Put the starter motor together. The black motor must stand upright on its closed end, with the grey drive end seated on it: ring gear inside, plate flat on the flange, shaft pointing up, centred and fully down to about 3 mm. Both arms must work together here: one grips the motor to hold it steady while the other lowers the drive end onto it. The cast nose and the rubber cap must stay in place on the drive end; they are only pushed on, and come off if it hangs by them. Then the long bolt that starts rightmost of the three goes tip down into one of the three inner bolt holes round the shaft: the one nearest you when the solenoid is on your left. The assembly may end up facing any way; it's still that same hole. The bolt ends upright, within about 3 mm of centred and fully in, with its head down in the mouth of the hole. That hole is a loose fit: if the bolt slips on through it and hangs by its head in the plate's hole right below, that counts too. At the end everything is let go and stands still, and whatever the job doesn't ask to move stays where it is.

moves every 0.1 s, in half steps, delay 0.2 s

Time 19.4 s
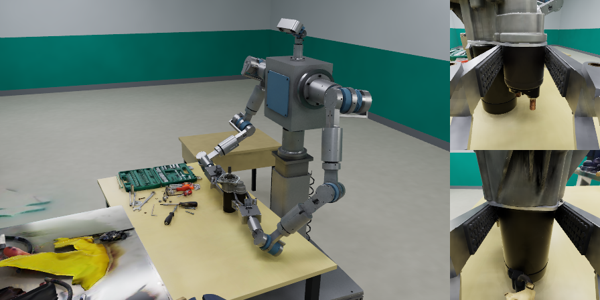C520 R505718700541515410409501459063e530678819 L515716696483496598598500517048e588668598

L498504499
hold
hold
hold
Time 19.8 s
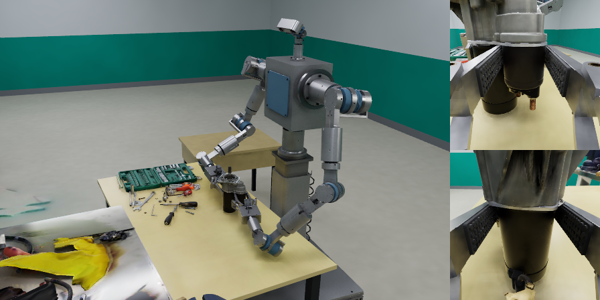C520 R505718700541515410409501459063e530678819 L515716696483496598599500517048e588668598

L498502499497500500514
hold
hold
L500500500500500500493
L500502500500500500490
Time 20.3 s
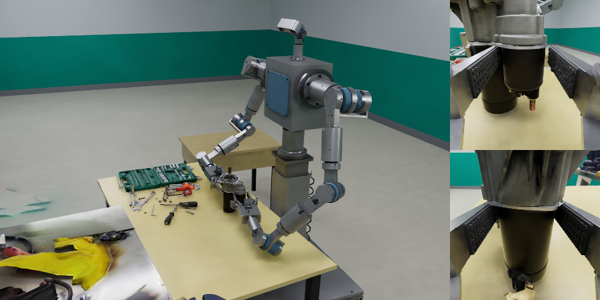C520 R505718700541515410409501459063e530678819 L515716696483496598599500517058e588668598

L500500500500500500492
hold
hold
hold
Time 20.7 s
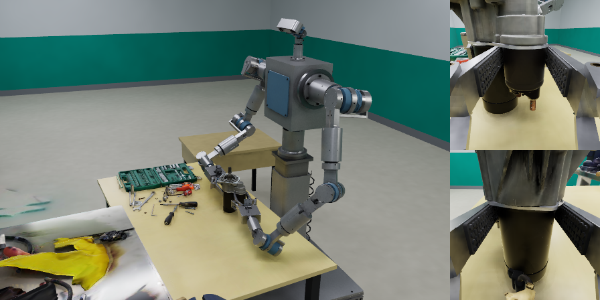C520 R505718700541515410409501459063e530678819 L515716696483496598598500517050e588668598

L501502498
L501504496497500500500
R499500502500500500514 L503504477494500498509
R500502503500500500506 L507504459494500498509
R497502510500500500517 L517488454491496498516
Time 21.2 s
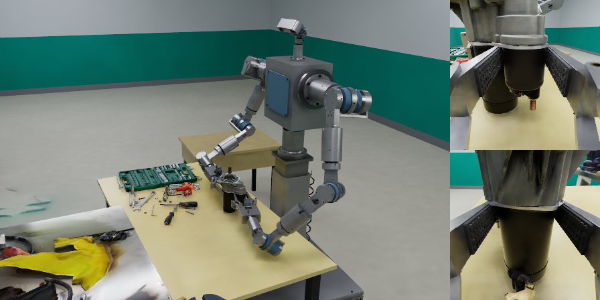C520 R505718700541515410409501459063e530678820 L515716696483497598599500517050e589668596

R492500519500500500512 L523472457488492498511
R483496540500500500509 L533450470485484496523
R475492559 L535430485482480493518
R466498545508490512500 L524424502482480493519
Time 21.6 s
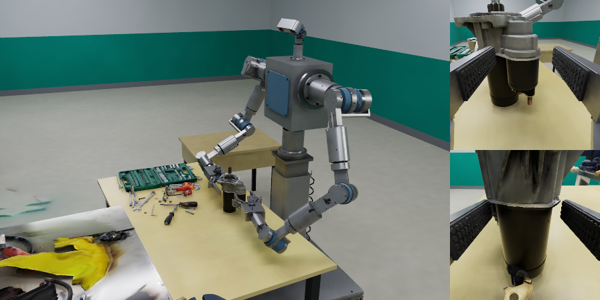C520 R503718703540515410409501459078e529678821 L518710688478503598598501522069e599662586

R461504522517480524500 L507424511483480496510
R457506506522474533500 L500446510488486498508
R457510499525470539500 L500472503494494498500
R454510496527470540500 L500490500
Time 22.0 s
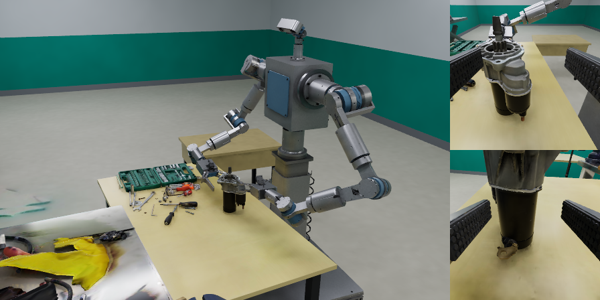C520 R495718711545527415413494451079e519675824 L521694688465515592594500535090e617651573

R453508495528470538500
R454508496528470538500
R453508495525470539500
R454510496526470537500
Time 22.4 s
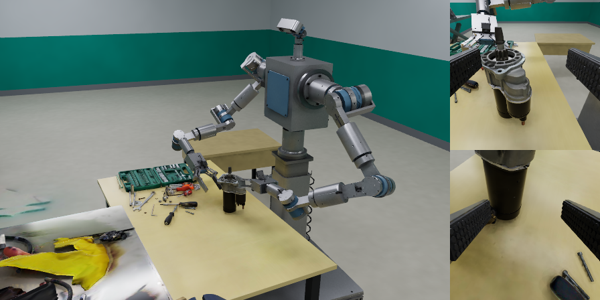C520 R485720710551556434429484431079e501667817 L521691689464517592593500537091e619649571

R453508495528470538500
R453506495527470540500
R453506495527470540500
R453508495528470538496
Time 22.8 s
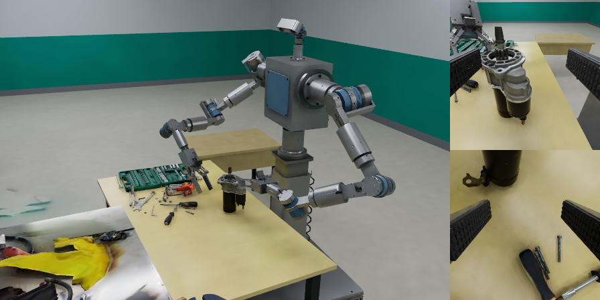C520 R474722709541583462454483413079e486656803 L521691689464517592593500537091e619649571

R453508495526470537500
R455506494526470537500e499464419
R455506494526470537500e510470418
R471504494520480526500
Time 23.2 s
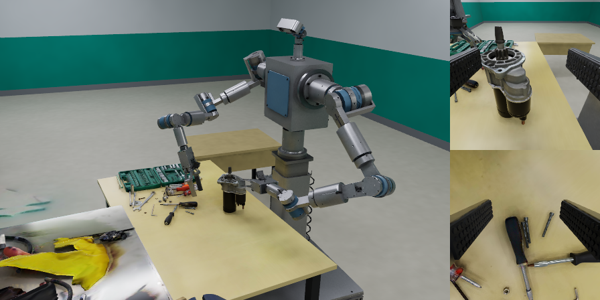C520 R465724709524596484476490403076e481648790 L521691688464517592593500537091e619649571

R484502497513488516500
R492500501505494507500
hold
Re507504495
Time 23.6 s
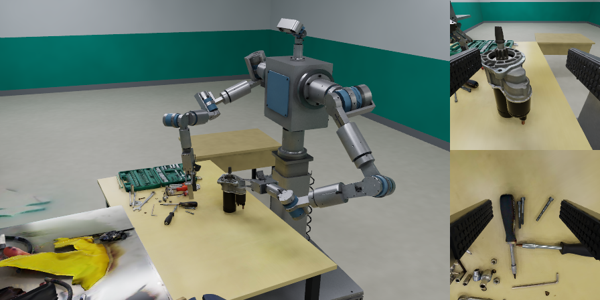C520 R461725707509600498491499400076e482643779 L521691688464517592593500537091e619649571

Re508504494
hold
hold
hold
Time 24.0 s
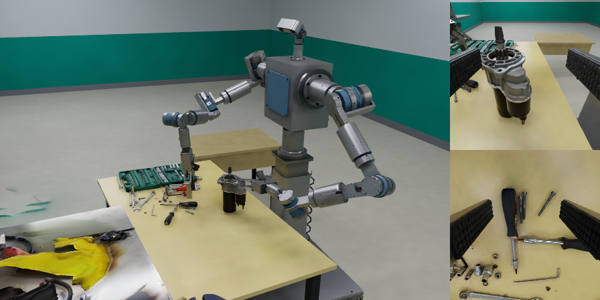C520 R459725708508600499491500400076e483644779 L521691688464517592593500537091e619649571

hold
R501504498502500501495
R503508500500500503495
R510520500502500507479
R514532501501500511482
R516538503503500513471e536540504
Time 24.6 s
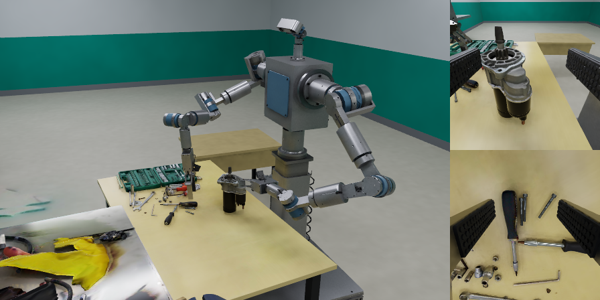C520 R460726708507600500491500400068e484645779 L521691688464517592593500537091e619649571

R517538504503500513483e540540502
R514526501501500508486
R508514499
R503506500
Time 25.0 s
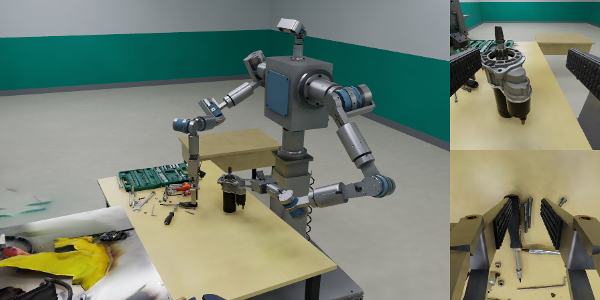C520 R463733709498600502490501400034e489651780 L521691688464517592593500537091e619649571

hold
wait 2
R498500499502500501492
R497500497500500503492
R498500496499500502482
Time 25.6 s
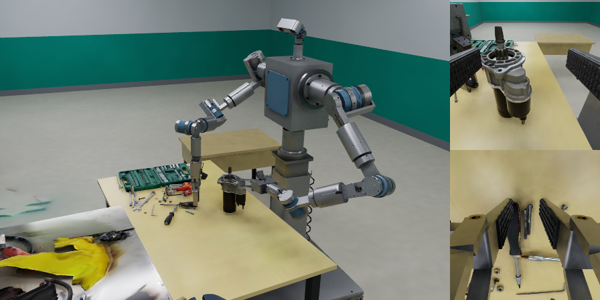C520 R464735709498600502491502400028e490653780 L521691688464517592593500537091e619649571

R497500495500500500487
R497504495500500500483
R495508496500500500491e515508491
R497516500e518512494
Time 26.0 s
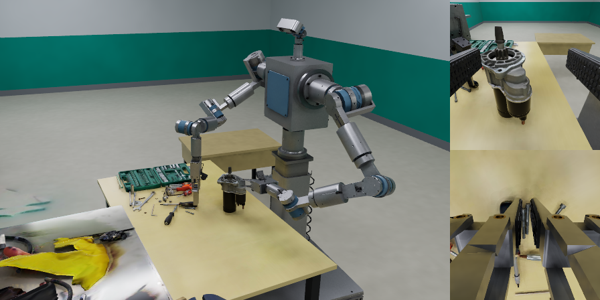C520 R464735708497600501490501400006e491653780 L521691688464517592593500537091e619649571

R502522504
R504514508
R504506511
R503502513
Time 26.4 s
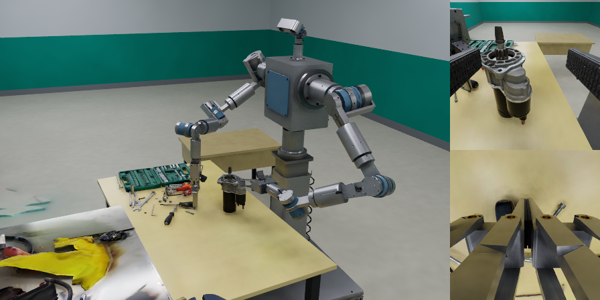C520 R463737707497600501491501400000e493654779 L521691688464517592593500537091e619649571

R501500511
R502500510
R502500507
Re510508500
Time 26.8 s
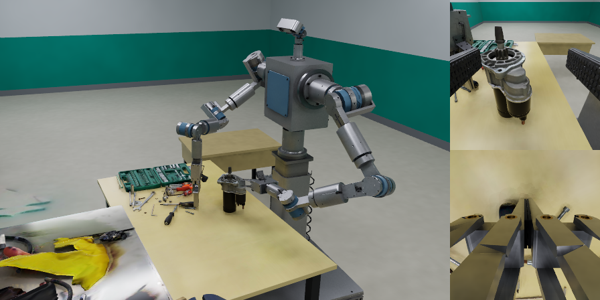C520 R464738709497600500491500400000e493655781 L521691688464517592593500537091e619649571

Re510506498
hold
hold
hold
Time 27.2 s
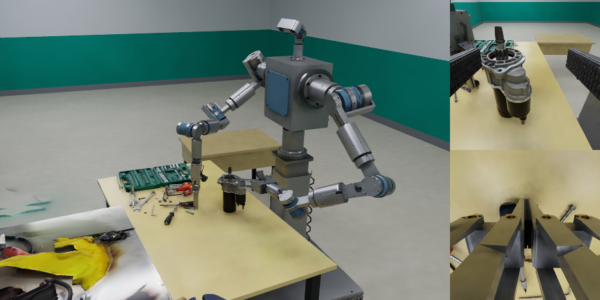C520 R463738710496600501491501400000e494656781 L521691688464517592593500537091e619649571

R503500503
R506502505
R508504506
R509504505
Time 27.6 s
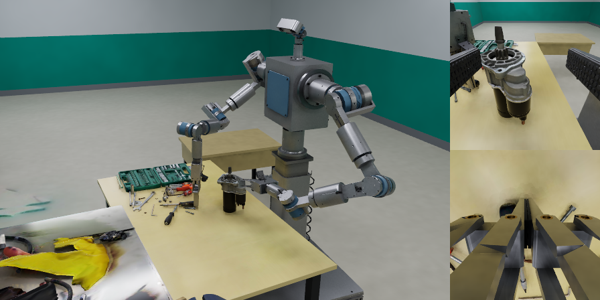C520 R465738710496600501491500400000e494657782 L521691688464517592593500537091e619649571

R505508504
R499512502
R497508497500498500514
R498502493500498500507
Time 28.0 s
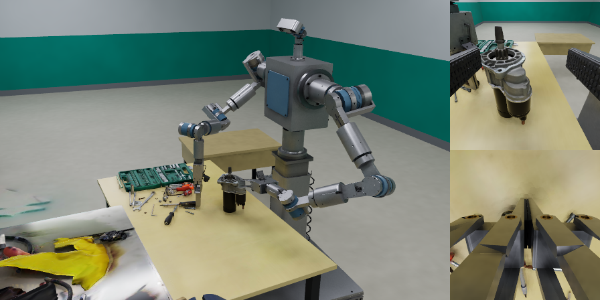C520 R466739711497600501491500400000e495658782 L521691688464517592593500537091e619649571

R498500490500500500511
R499500489
R500500490499500502507
R501500493499500502505
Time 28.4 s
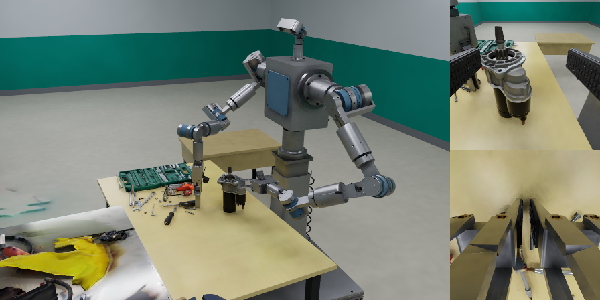C520 R466740711497600501491501400009e495657782 L521691688464517592593500537091e619649571

R500502497e509502492
R498500499e508502491
hold
hold
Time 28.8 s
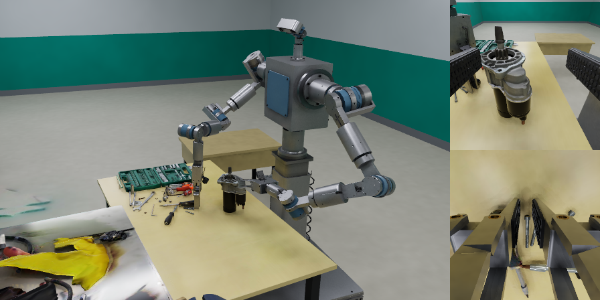C520 R465740709496600501491500400014e496657781 L521691688464517592593500537091e619649571

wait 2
R500502500
hold
R497502500501500498500
R493502499
R489504501
R484502500
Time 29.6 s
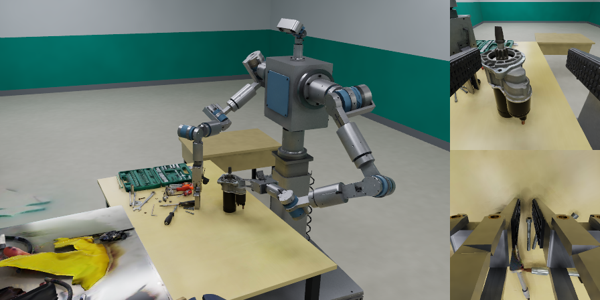C520 R465741710497600502491501400014e496657780 L521691688464517592593500537091e619649571

R490504500
R494506501
R497504500500500500486
R498500499500500500486
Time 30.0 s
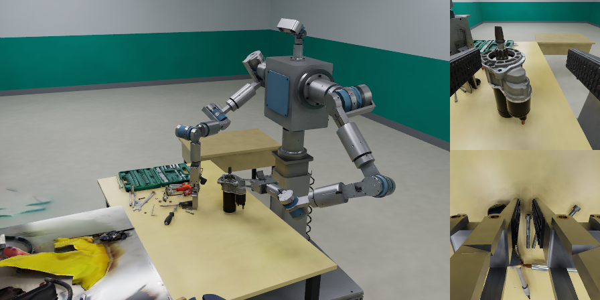C520 R463741710497600502492502400014e495656779 L521691688464517592593500537091e619649571

R500500500500500500494
R500502500500500500494
R500502500500500500494
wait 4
R503496500
R508494499
R516496500
R521500499
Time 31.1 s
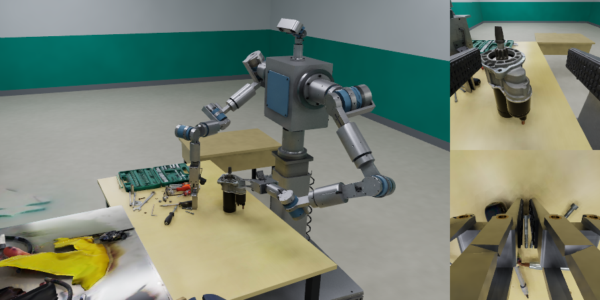C520 R462741709497600501492501400007e495656779 L521691688464517592593500537091e619649571

R517502498
R511504499
R504504501500500500514
R502502501500500500513
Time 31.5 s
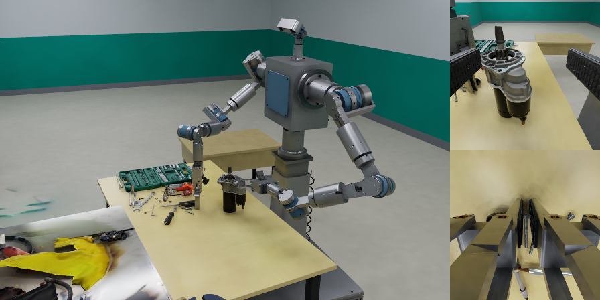C520 R465741709497600501492501400007e497657780 L521691688464517592593500537091e619649571

R500500500500500500510
hold
hold
hold
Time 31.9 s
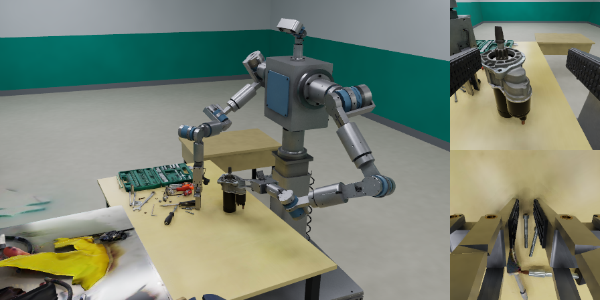C520 R466741709497600501492501400017e497658780 L521691688464517592593500537091e619649571

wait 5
R497498500
R493498502
R490498502
R489500501500498500500
R493502499
R497504500
R498502499500500500483
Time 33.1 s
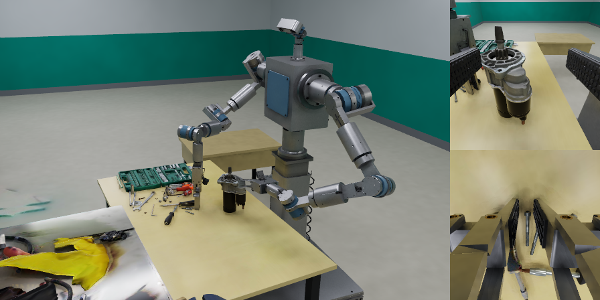C520 R465741710497600502493501400017e496657780 L521691688464517592593500537091e619649571

R498500499500500500483
R500500500500500500493
R500500500500500500494
R500500500500500500494
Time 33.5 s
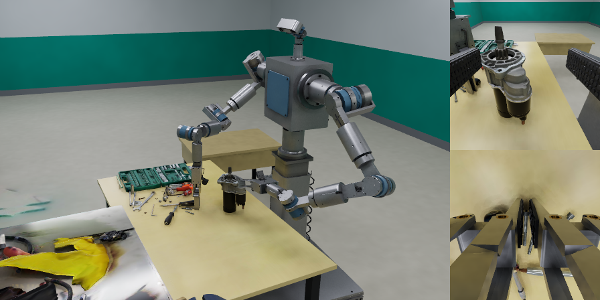C520 R465741709497600501493501400007e496657779 L521691688464517592593500537091e619649571

R500500500500500500494
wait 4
R500498500
R500494500
R500476500
R500458500
R507436504494506495494
R518422507489514491494
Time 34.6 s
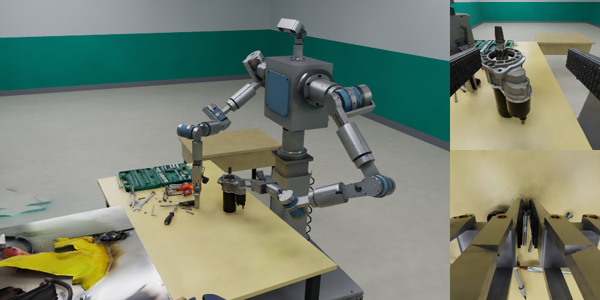C520 R465739709497600501493501400007e496657780 L521691688464517592593500537091e619649571

R530418514481524482494
R540418517473532476494
R543422523472536472494
R546422522472536472494
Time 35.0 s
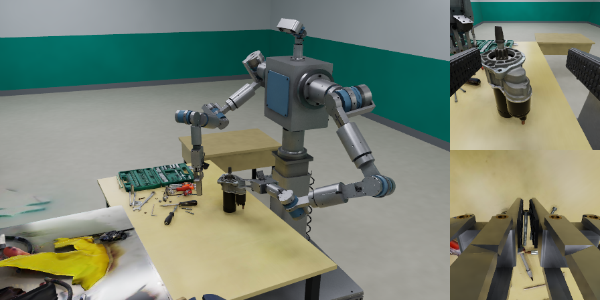C520 R469722710505599490479491403007e494658785 L521691688464517592593500537091e619649571

R546428520470536473494
R543434517468536473494
R544442516468536473494
R545444514469536475494
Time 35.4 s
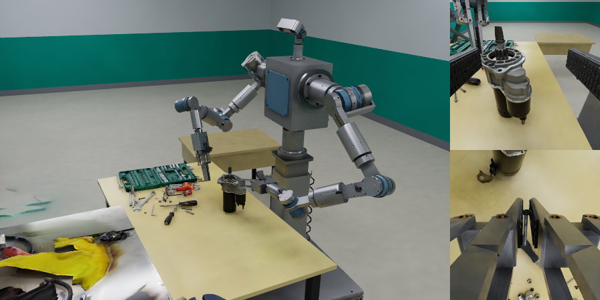C520 R479705713519592465450478416007e500665797 L521691688464517592593500537091e619649571

R545448511468536476494
R544450510468536476494
R545460508466536475494
R546468504465534476494
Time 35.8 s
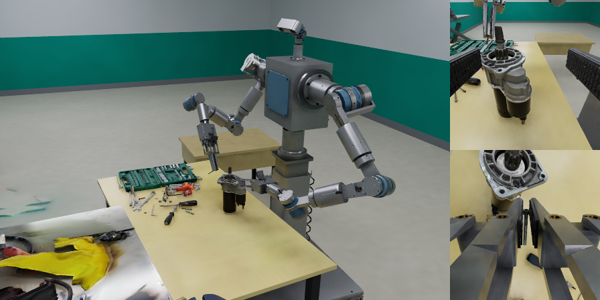C520 R488693716521576439426472439007e517674807 L521691688464517592593500537091e619649571

R544472503465534476494
R544474503463536475494
R546480501463534475494
R544484500463534475494e681460516
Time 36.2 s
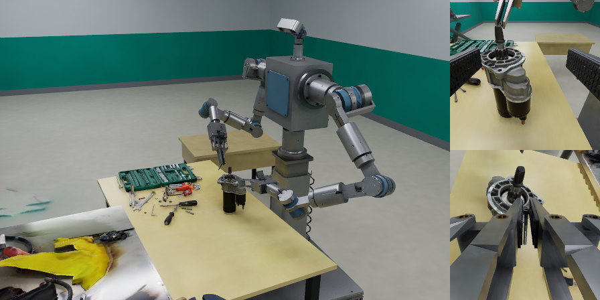C520 R497687717513554417409474468007e546678815 L521691688464517592593500537091e619649571

R545492496462534474494e676440503
R543498494461532475494
R539500491463530475494
R536500488466530475494
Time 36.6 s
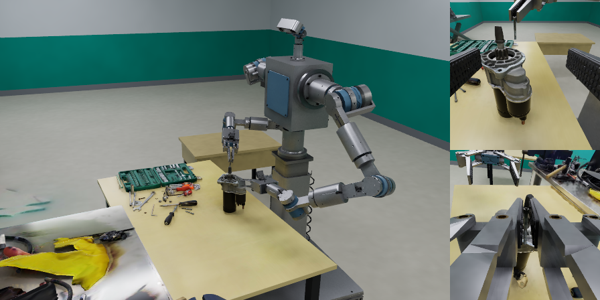C520 R506684716499527404401485497007e581669816 L521691688464517592593500537091e619649571

R520502470477520484494
R504504454488510490494e516488493
R498510462494504498494e494508516
R498518477
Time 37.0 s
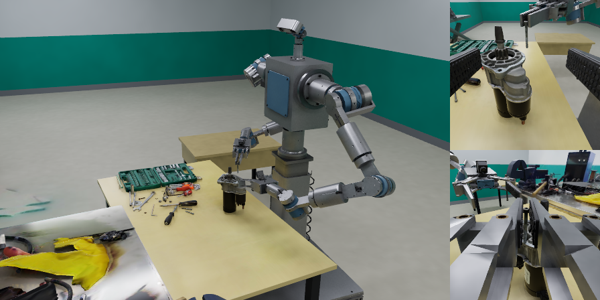C520 R512684711484509402401500516007e601657809 L521691688464517592593500537091e619649571

R498512490
R500506497
Re495506522
Re495506522
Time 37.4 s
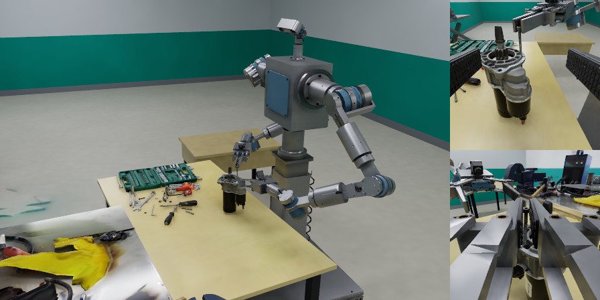C520 R512686707483507402401501517007e600658810 L521691688464517592593500537091e619649571

hold
hold
hold
hold
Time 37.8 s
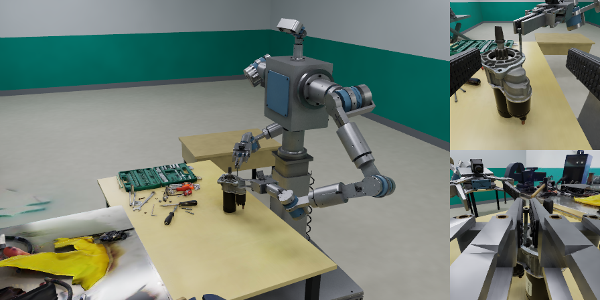C520 R512687707483507402401500517007e599658813 L521691688464517592593500537091e619649571

hold
R498502499497500503494
R500502500496500507494e490508518
R500508500e492508522
R499516502
R500522500
R500528500
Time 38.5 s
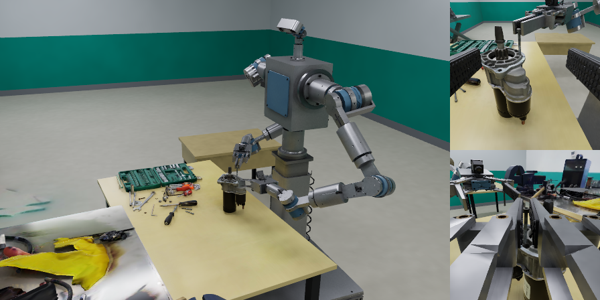C520 R512687706483505402402498517007e599659815 L521691688464517592593500537091e619649571

R500530500
R500530500
R500520500e488508511
R500512500e491506514
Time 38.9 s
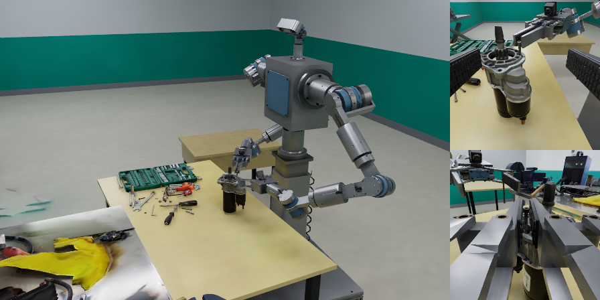C520 R512693706483505402402498517007e597660815 L521691688464517592593500537091e619649571

R500506500
hold
hold
hold
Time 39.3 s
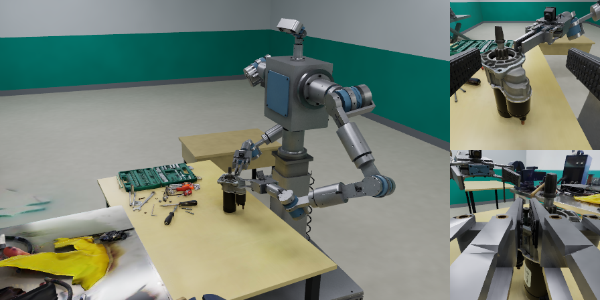C520 R512695706483505402401498517007e596661816 L521691688464517592593500537091e619649571

R500500500500500500514
R500500500500500500508
R500500500500500500506
hold
hold
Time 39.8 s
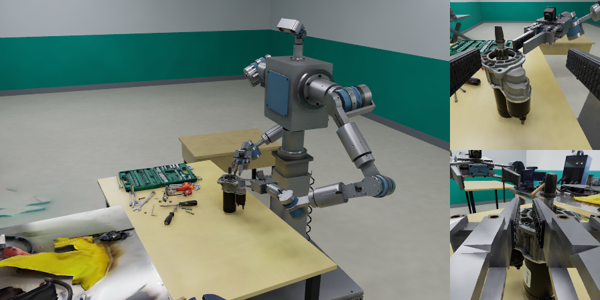C520 R512695706483505402401498517014e596661816 L521691688464517592593500537091e619649571

hold
R500500503
R501498506
R504490524500500500512
R507482542500500500512
R512472561500500500519
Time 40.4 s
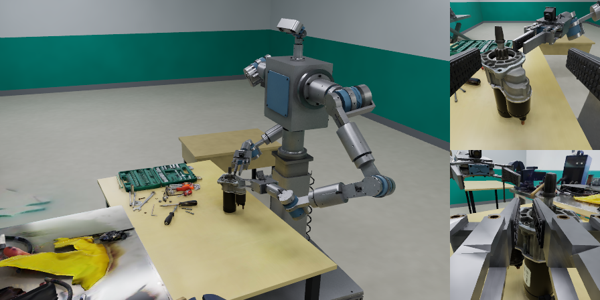C520 R512695707483505402401498517016e596661817 L521691688464517592593500537091e619649571

R513466573500500500513
R511476553500500500512
R507486529500500500506
R504494514
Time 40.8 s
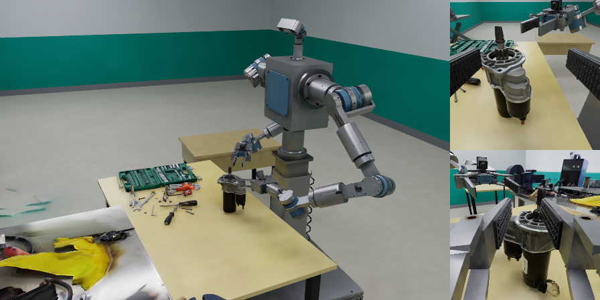C520 R513689720482505402402498518036e600657824 L521691688464517592593500537091e619649571

R502500504
hold
hold
hold
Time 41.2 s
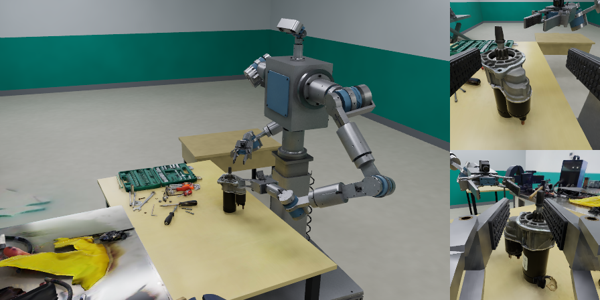C520 R514688722482505402402498517039e601656826 L521691688464517592593500537091e619649571

hold
hold
hold
hold
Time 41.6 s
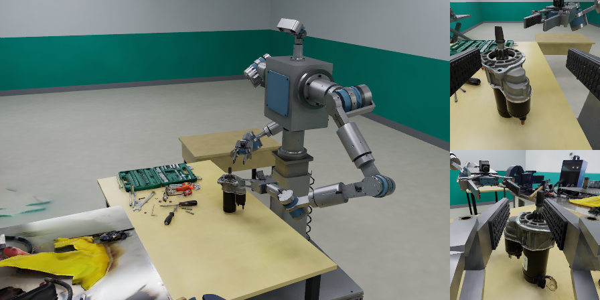C520 R514688722482505402402498517039e601656826 L521691688464517592593500537091e619649571

hold
hold
hold
hold
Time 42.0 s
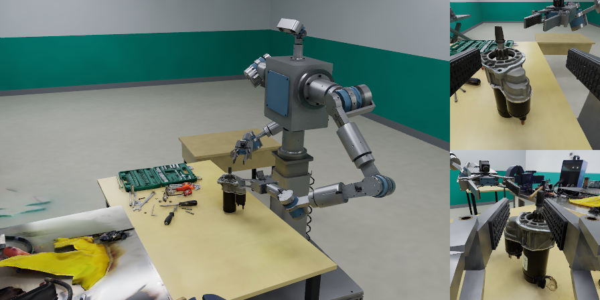C520 R514688722482505402402498517039e601656826 L521691688464517592593500537091e619649571

hold
